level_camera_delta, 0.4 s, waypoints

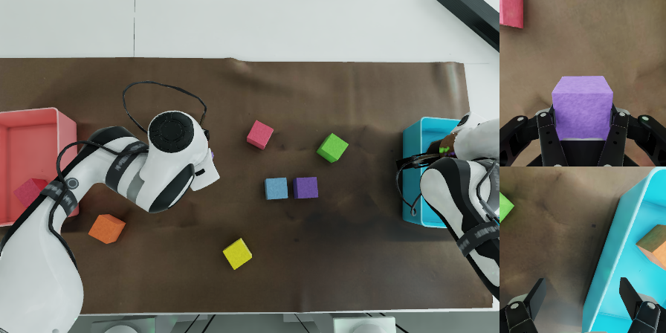R 482 758 111, 2 100 1, 98 -2 19, 87. L -118 767 116, -2 100 1, -31 1 -95, 61. Camera 899, 3 99 13, 100 -3 0

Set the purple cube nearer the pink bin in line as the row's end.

R615507535500573502501 L535533424499463498460
